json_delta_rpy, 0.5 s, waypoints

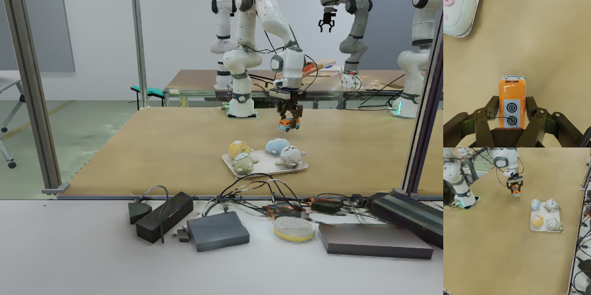R 426 206 70, 1 -1 -100, -80 -60 0, 49. Camera 1964 -117 550, -93 0 -36, 0 100 0

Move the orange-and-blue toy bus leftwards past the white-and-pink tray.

{"arm": {"position": {"x": -1.9, "y": 88.7, "z": -8.3}, "rotation": {"roll": 0.6, "pitch": 1.0, "yaw": -0.6}, "grip": 0.14}}
